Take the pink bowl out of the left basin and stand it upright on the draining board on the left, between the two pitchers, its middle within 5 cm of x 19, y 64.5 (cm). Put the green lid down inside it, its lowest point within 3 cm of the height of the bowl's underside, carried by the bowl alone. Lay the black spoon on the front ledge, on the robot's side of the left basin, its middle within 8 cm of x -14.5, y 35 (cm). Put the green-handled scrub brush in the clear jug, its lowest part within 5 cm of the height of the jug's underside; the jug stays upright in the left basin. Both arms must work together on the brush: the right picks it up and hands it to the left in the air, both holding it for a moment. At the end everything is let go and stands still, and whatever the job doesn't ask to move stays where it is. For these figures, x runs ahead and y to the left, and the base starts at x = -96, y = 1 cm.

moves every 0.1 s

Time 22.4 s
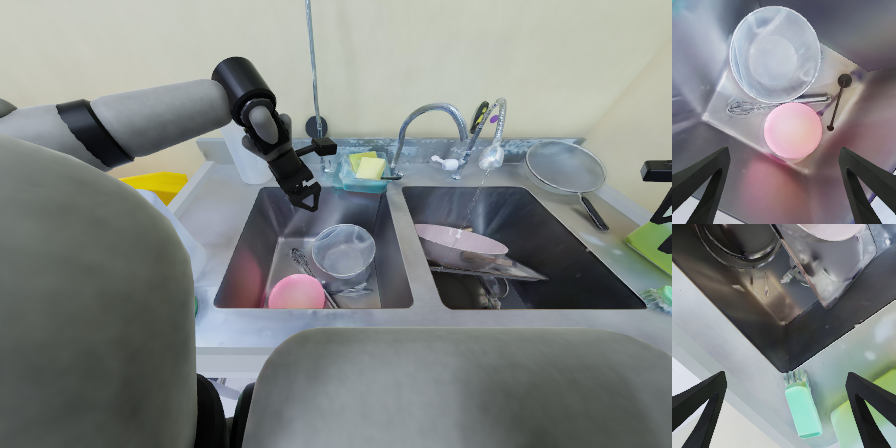C546 R647575312492599508564500576089e607498233 L478582347526595517549502413078e416524278

L497525500500498506492
L496528500499498506479
L493531503501497509479e507510510
L493537502501496510489e510513513
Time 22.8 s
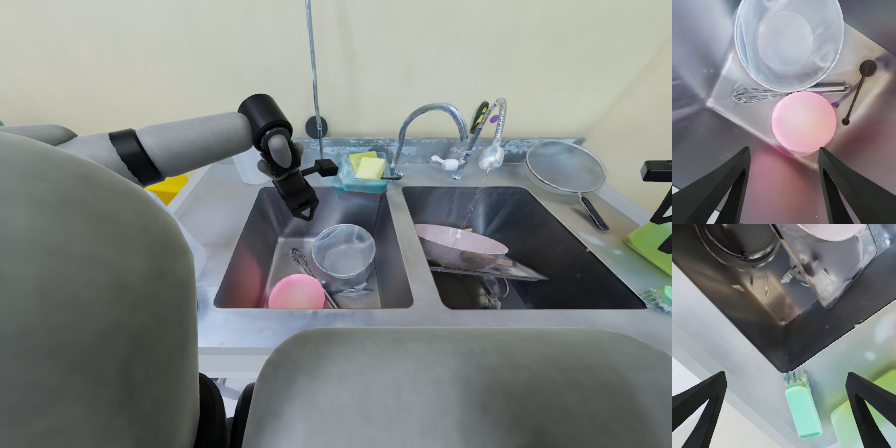C546 R647575312492599508564500576089e607498233 L475595348514597518552509415051e418529282

L497525500500497506500
L498522501500498505487
L494530501500497507486
L492538500500496508492e509515510
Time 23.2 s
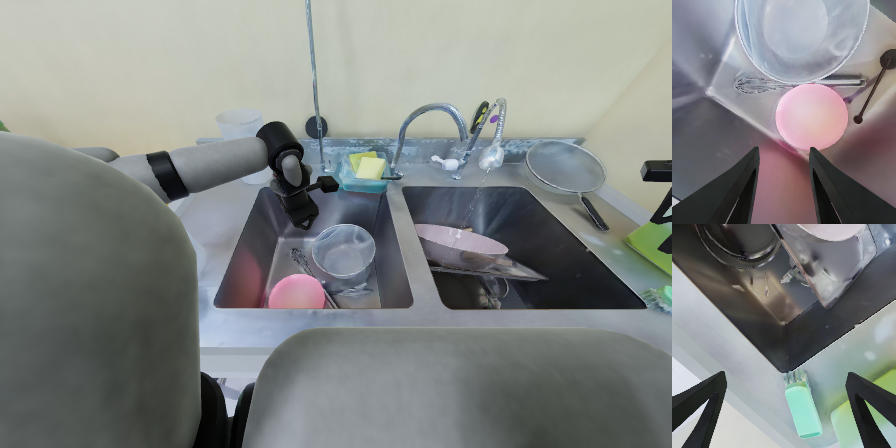C546 R647575312492599508564500576089e607498233 L473605349504598520554514417037e420534285

L495529498499497505500e508506507
L495524500499498503500
L494523507502498504500
L491534503500497505500
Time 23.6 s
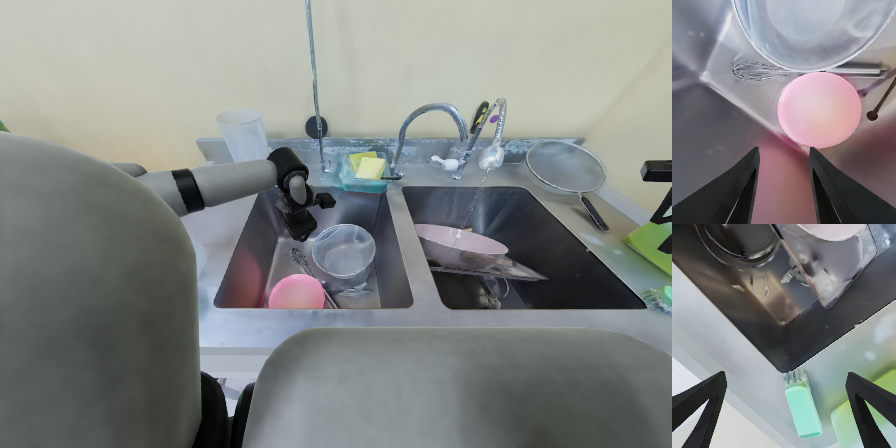C546 R647575312492599508564500576089e607498233 L469617348497598518557517419037e423538287

L495527499499498503500
L495526498499498501500
L491530501500498501500e504507502
L486536501500497502500e505510503
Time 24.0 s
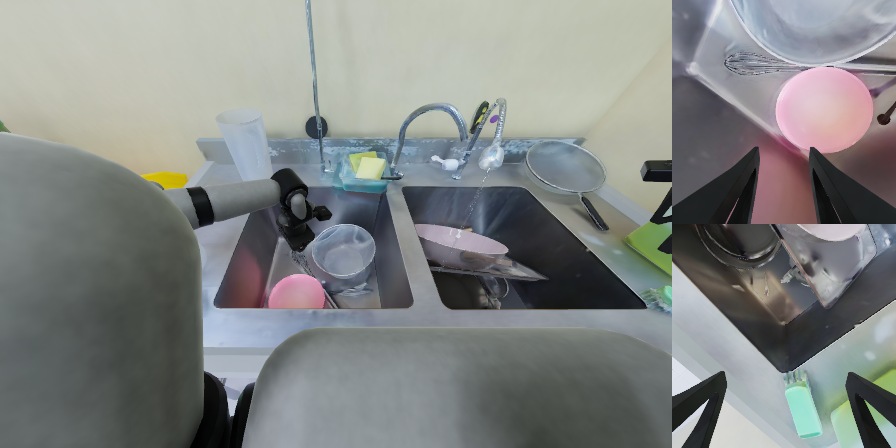C546 R647575312492599508564500576089e607498233 L465629347493599516559517421037e424543288

L491525499
L494522502500499500500
L491527502499498499500
L485535499498497499500
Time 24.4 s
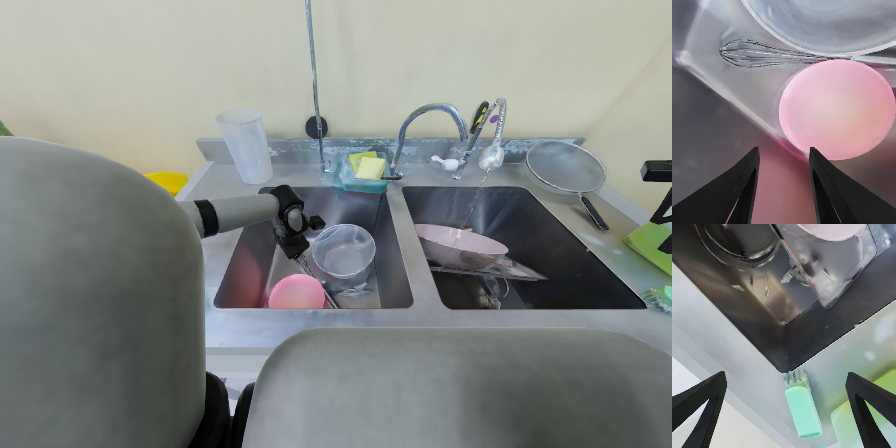C546 R647575312492599508564500576089e607498233 L460639349492598516561518423037e425547288

L492526496497498498500
L495526496497499498500
L492530498498499497500
L487536496498498497500
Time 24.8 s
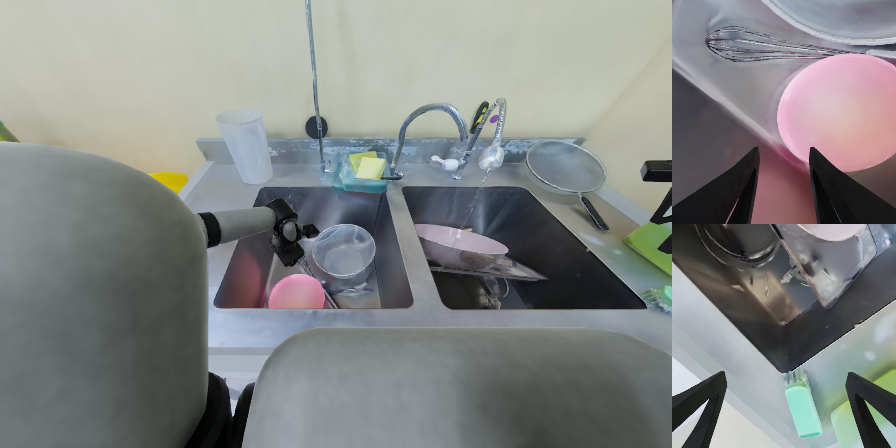C546 R647575312492599508564500576089e607498233 L456649349493599514563515424037e426551288

L490526493497498498500
L493525495497498498500
L494527499498499497500
L492530497498499497500
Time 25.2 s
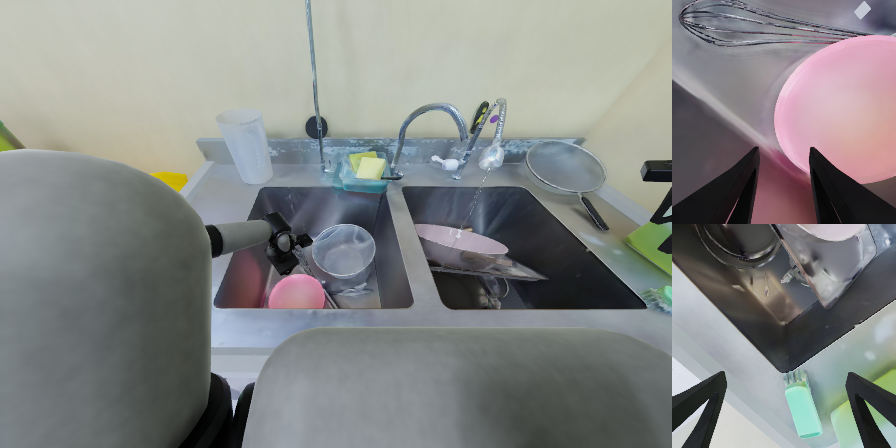C546 R647575312492599508564500576089e607498233 L451660347495599511565511425037e427556287

L492526495497498498500
L498514499
L501510500
L501511500
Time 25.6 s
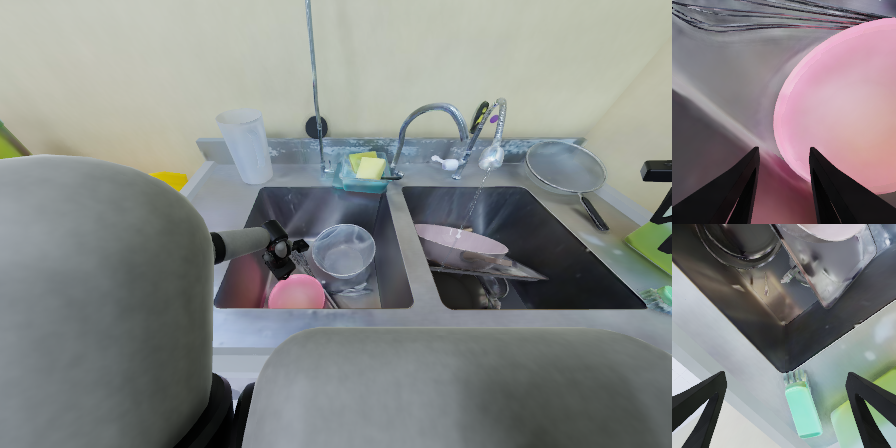C546 R647575312492599508564500576089e607498233 L448666347495599509566510426037e429559287

L498513498499499498500
L498511497
L500509499
L501508499
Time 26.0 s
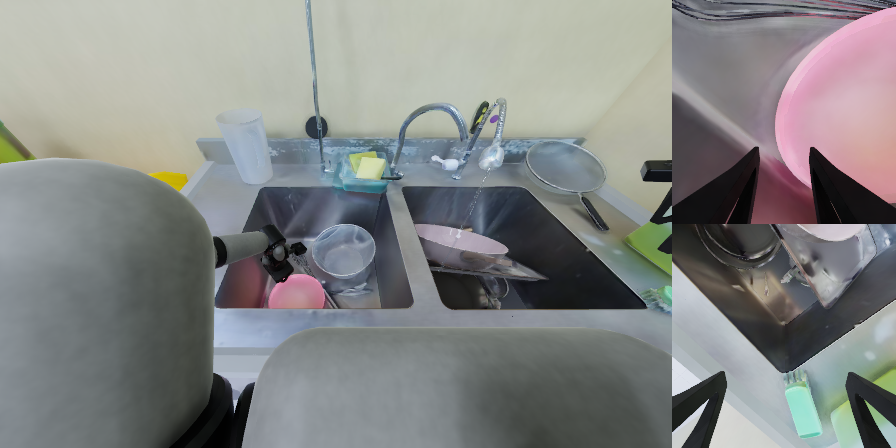C546 R647575312492599508564500576089e607498233 L446670347496600509567509427037e429561287

L502508499499500498500
L500508499
L501506499
L502504498
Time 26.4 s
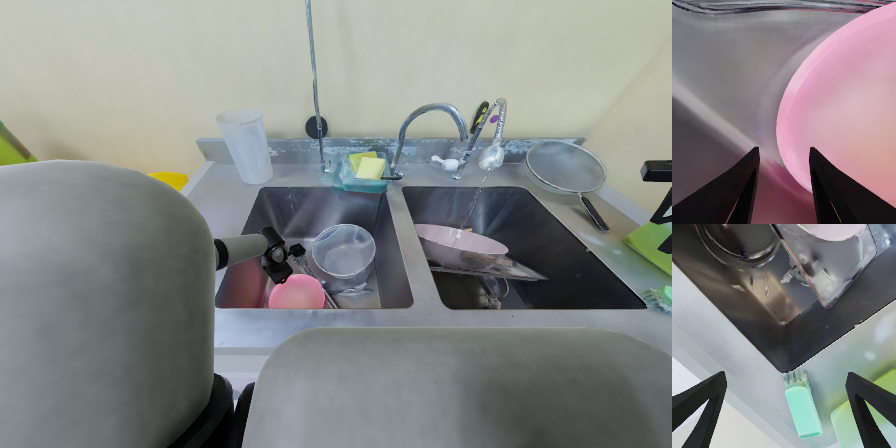C546 R647575312492599508564500576089e607498233 L445672346496600508567508427037e430562287

L504502499
L503501500
L503501499
L502501499
L502501499
L502501499
L503501499
L503501499
L502501499
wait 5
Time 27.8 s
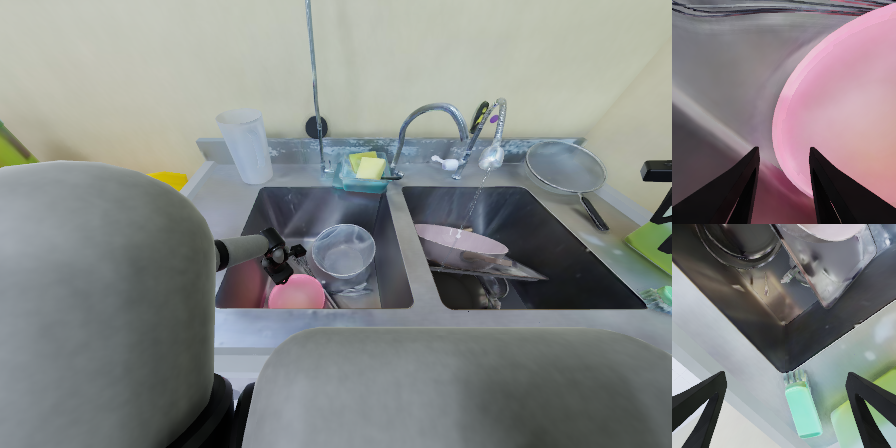C546 R647575312492599508564500576089e607498233 L446672346497600508567508426037e431563288

hold
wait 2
L499507502
L499515504
L500519502
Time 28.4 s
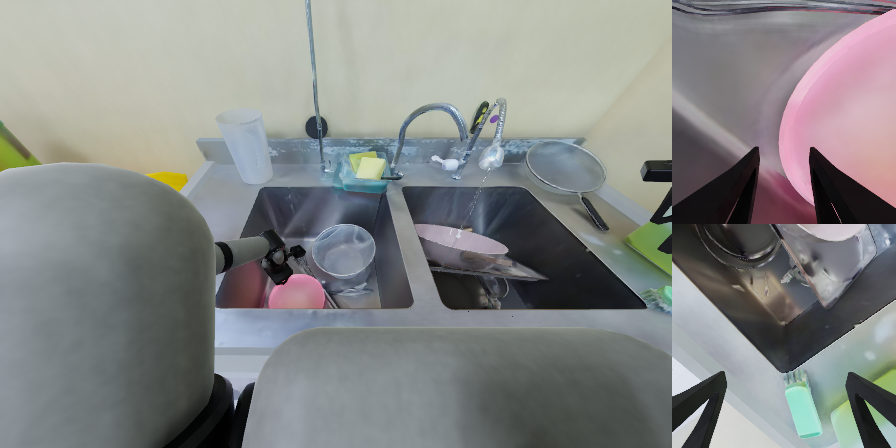C546 R647575312492599508564500576089e607498233 L445676348497600508567508427037e433565288

L502518501
L502513502
L501510502
L502505501499499499463
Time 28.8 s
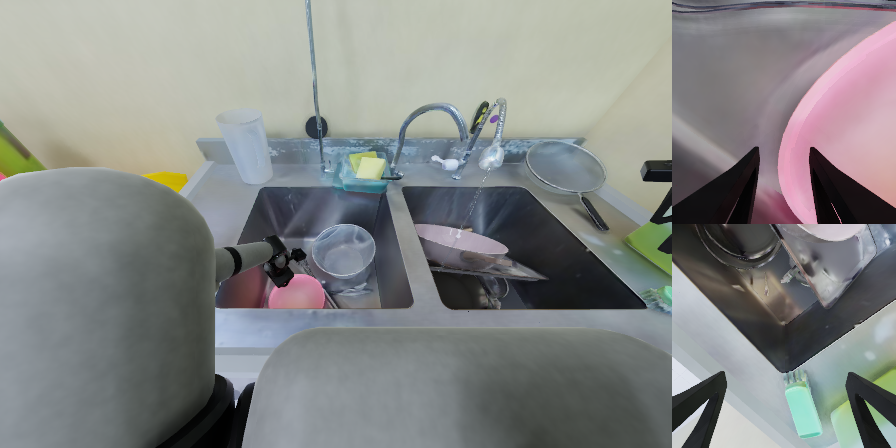C546 R647575312492599508564500576089e607498233 L445682348497600508568507427031e437569289

L502501500499499499463
L501498500500500500476
L500499499500500501484
L499499499500500501485
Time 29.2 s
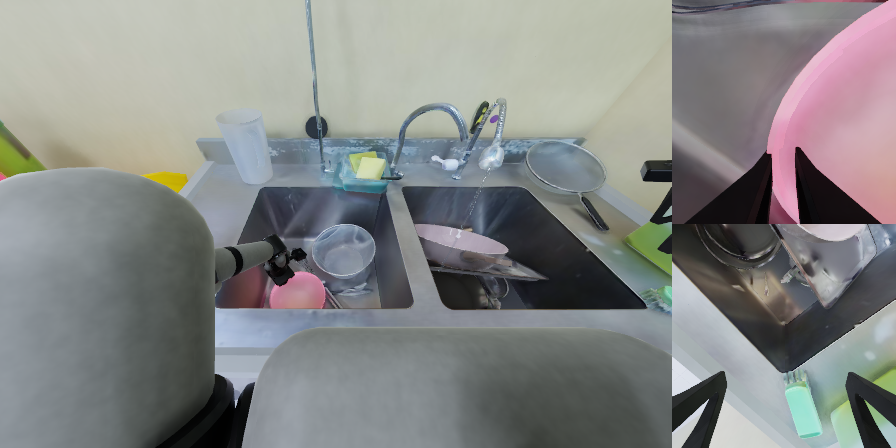C546 R647575312492599508564500576089e607498233 L446682349498600507568506427016e437569290

L499499499500500501485
L500488500
L500476500
L499463500
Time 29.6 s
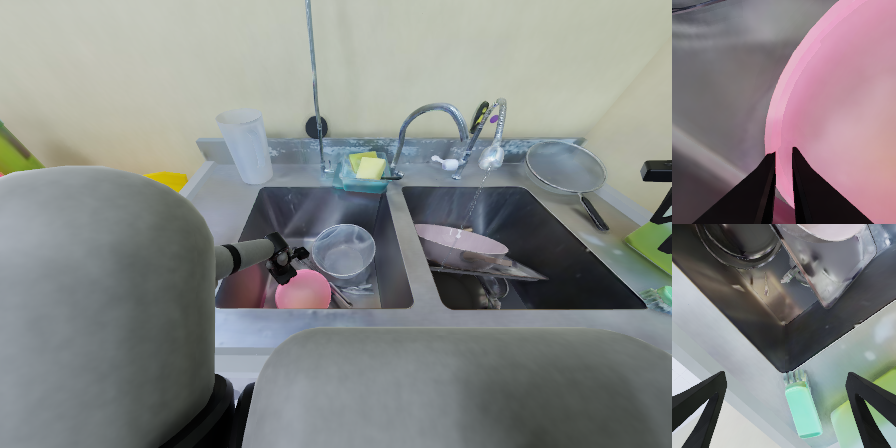C546 R647575312492599508564500576089e607498233 L449677348501600506567504426010e434566289

L492455504502499502490
L489447503502499503492
L491442502501499503494
L494438502
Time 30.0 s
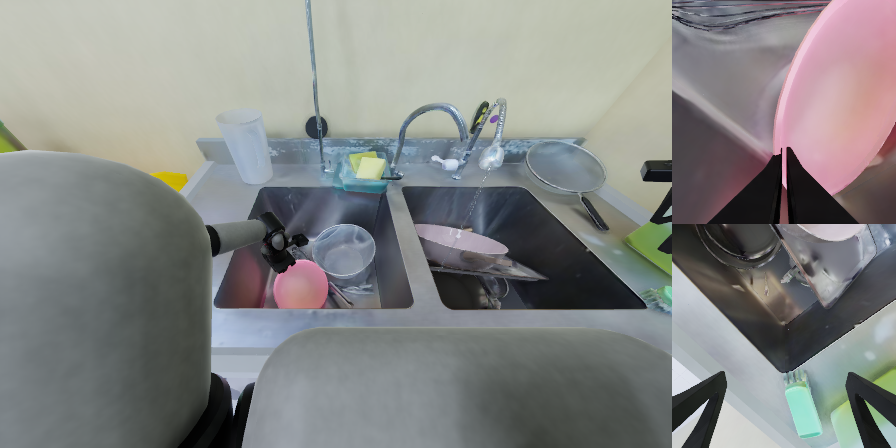C546 R647575312492599508564500576089e607498233 L450658348501600506567504426002e426554287

L494437504502499503500
L495441502502499503500
L498445502e487472492
L497466502e492485494
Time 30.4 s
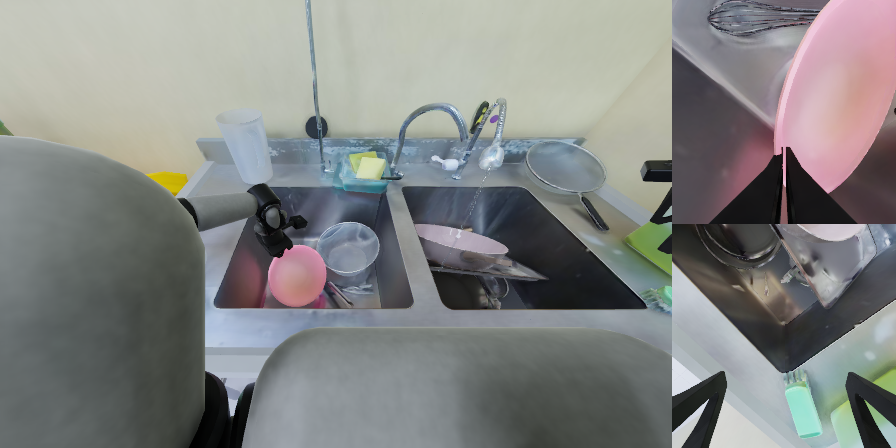C546 R647575312492599508564500576089e607498233 L451638349500600508567506426002e422543285

L495486500
L493498498
L494498498
L495498498
L495498498
L495498498
L495498498
L495498498
L495498498
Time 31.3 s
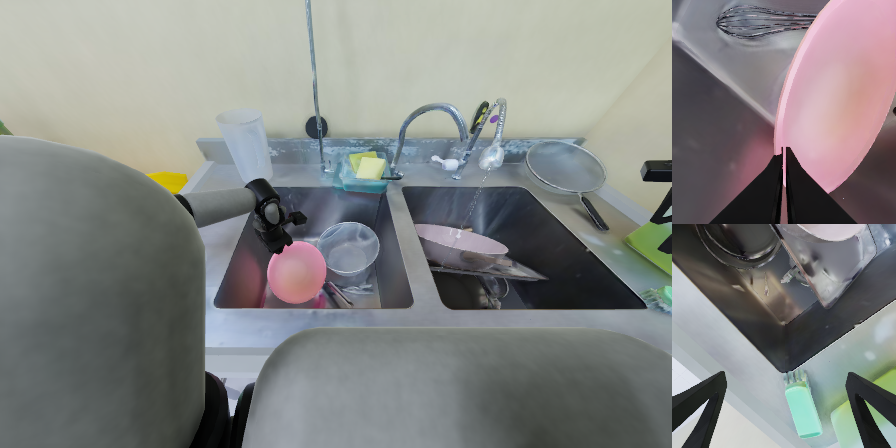C546 R647575312492599508564500576089e607498233 L450636349499600509567507426002e421542285

L496498498
L498499499
L499499499
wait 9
L506483499498506499499
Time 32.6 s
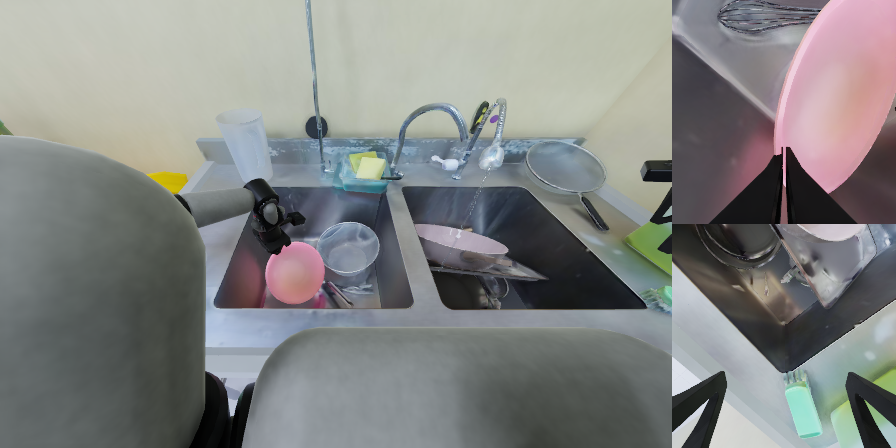C546 R647575312492599508564500576089e607498233 L450636348499600507567506426002e421541284

L512468497497511499499
L519449499497516499499
L520442500497518499499
L521436500497519499499
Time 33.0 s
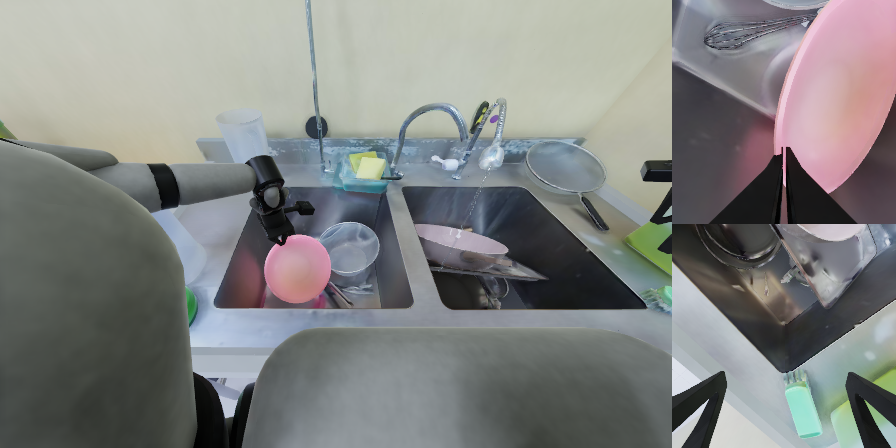C546 R647575312492599508564500576089e607498233 L457618346501600501550500414002e422528283

L521438499497519499499
L523438499497520499499
L523438498496520499499
L521440499496521499499
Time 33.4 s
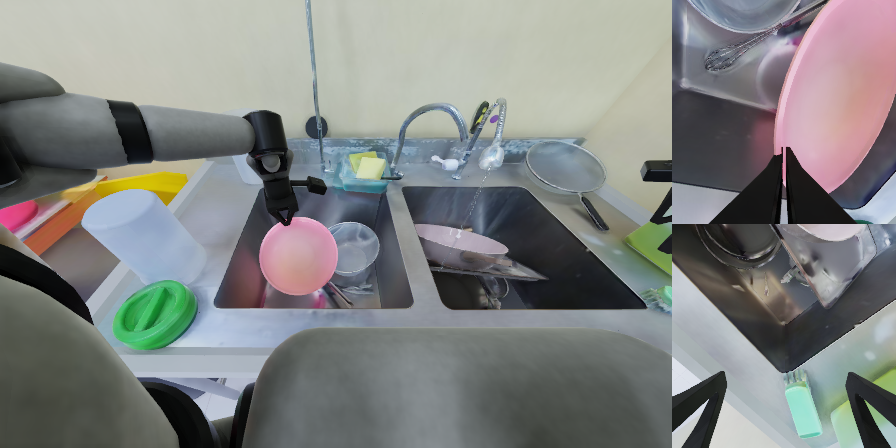C546 R647575312492599508564500576089e607498233 L464596344502600494526494404002e424512280

L519443500497522500499
L512451502498522502499
L507458503499521503499
L499469507500521504499e501489493
